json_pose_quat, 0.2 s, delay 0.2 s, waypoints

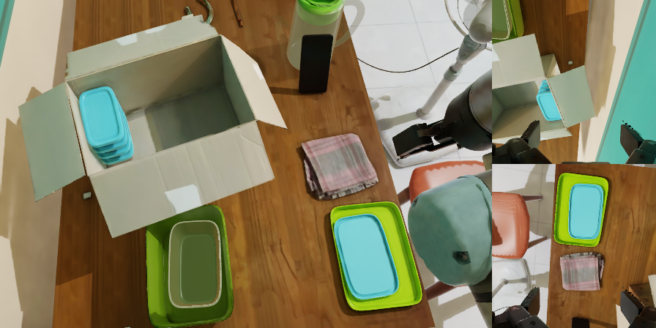R 363 -333 353, 20 1 -98, -8 100 0, 88. L 372 321 430, 49 1 -87, -1 100 1, 88. Camera 119 -26 901, 41 -5 -91, -12 -99 0
{"right": {"position": [0.363, -0.333, 0.353], "rotation": [0.102, -0.042, 0.994, 0.003], "gripper": 0.088}, "left": {"position": [0.372, 0.321, 0.430], "rotation": [0.252, -0.002, 0.968, 0.004], "gripper": 0.088}}

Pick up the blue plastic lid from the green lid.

{"right": {"position": [0.289, -0.371, 0.202], "rotation": [-0.265, -0.001, 0.905, 0.333]}}
